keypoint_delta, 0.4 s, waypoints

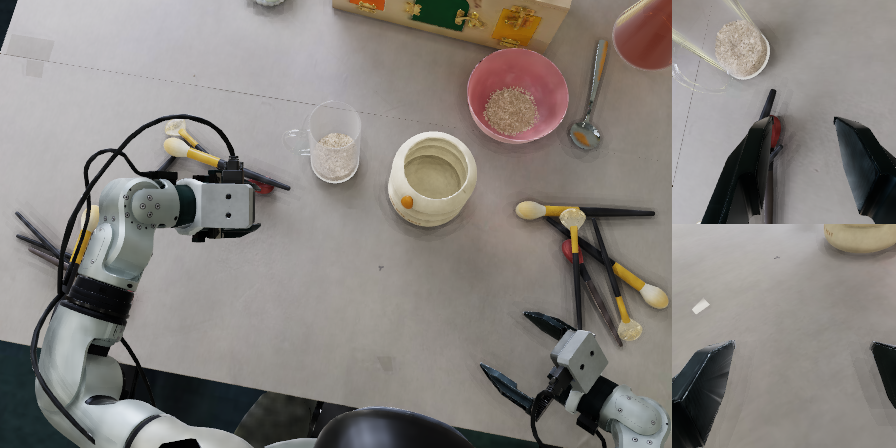R 214 866 75, -73 39 57, 66 17 73, 82. L -103 828 237, 65 73 20, -1 27 -96, 40. Camera 908, 0 97 25, 100 0 0

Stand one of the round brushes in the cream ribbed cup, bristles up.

L500466555430537481467541465
